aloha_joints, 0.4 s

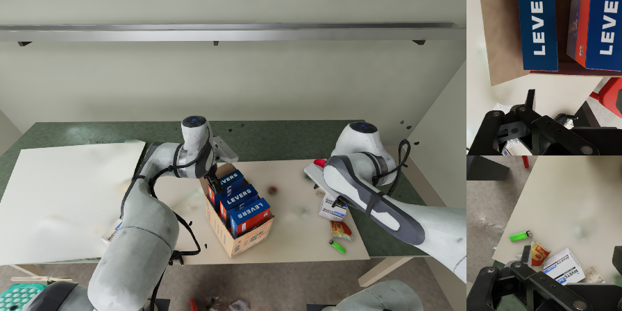R joints 21 -37 -10 -140 -6 104 73, 357 -327 372, 0 2 -100, 86 51 1, 88. L joints -145 38 125 -124 -33 104 -134, 399 109 376, 9 -6 -99, -82 -57 -4, 88. Camera -124 -3 1083, 70 3 -71, 3 -100 -1
[-2.534, 0.658, 2.180, -2.160, -0.581, 1.810, -2.345, 1.00, 0.366, -0.650, -0.174, -2.440, -0.096, 1.808, 1.273, 1.00]

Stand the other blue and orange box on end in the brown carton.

[-2.549, 0.740, 2.227, -2.266, -0.620, 1.800, -2.285, 1.00, 0.366, -0.650, -0.174, -2.440, -0.096, 1.808, 1.273, 1.00]
